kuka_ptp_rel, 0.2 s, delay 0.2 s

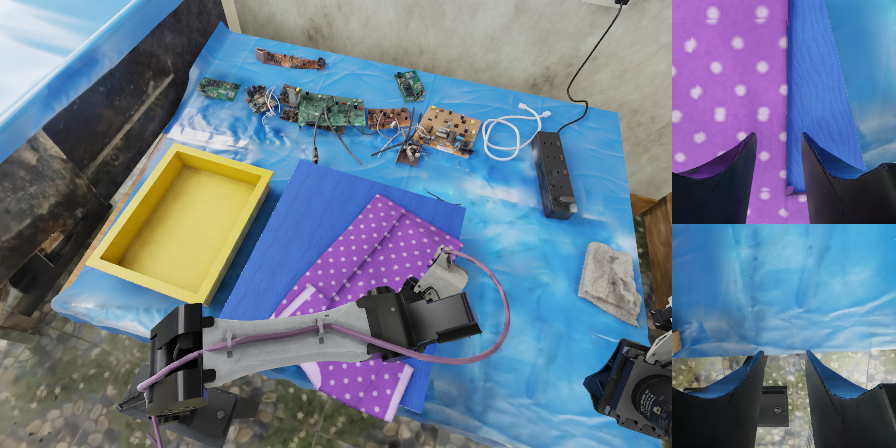R joints -40 70 81 -74 -21 -33, 212 -389 261, 56 0 -83, -3 -100 -1, 30. L joints -62 114 99 -47 -22 -36, 256 -124 141, 53 -21 -82, -36 -93 1, 33. Camera 67 -34 814, 45 14 -88, 29 -96 0

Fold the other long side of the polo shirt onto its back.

R: GRIP(30.0)
L: PTP_REL {A1 -0.01, A2 0.08, A3 0.16, A4 -0.08, A5 -0.01, A6 -0.01}
L: GRIP(34.2)
